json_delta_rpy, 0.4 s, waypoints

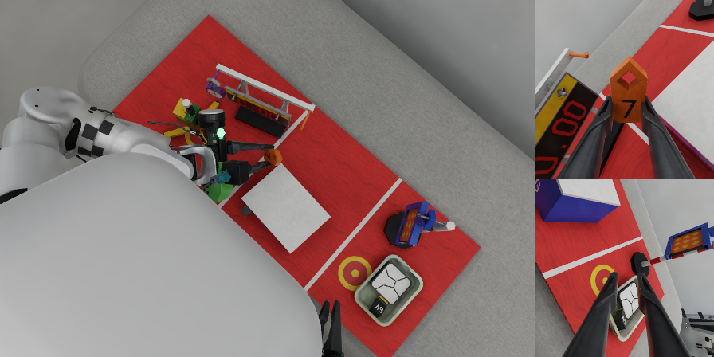R 161 -156 127, 82 42 -38, 54 -38 75, 18. L 268 83 134, 77 -51 -38, -63 -66 -41, 23. Camera 168 -14 795, 11 11 -99, 69 -72 0

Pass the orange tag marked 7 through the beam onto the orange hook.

{"right": {"position": {"x": -0.1, "y": -0.1, "z": -0.2}, "rotation": {"roll": 0.1, "pitch": 0.0, "yaw": 0.1}, "grip": 0.45}, "left": {"position": {"x": 26.1, "y": -8.3, "z": -2.6}, "rotation": {"roll": -18.4, "pitch": -1.9, "yaw": 19.2}, "grip": 0.00}}
